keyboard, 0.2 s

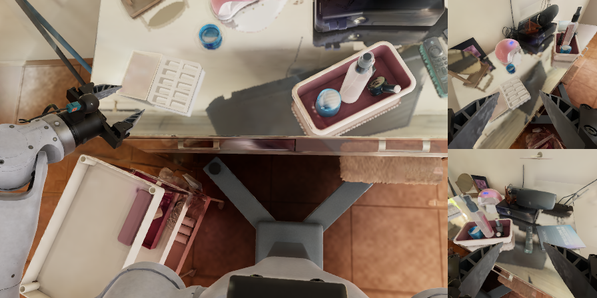R 377 663 203, -28 58 76, 94 1 34, 69. L -320 653 231, 46 66 59, 69 15 -71, 69. Camera 877, -18 97 19, 98 18 0

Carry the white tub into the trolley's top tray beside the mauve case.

R> a10 f8 w7 q1 x9 L> d28 f3 w1 e7 j4 x8
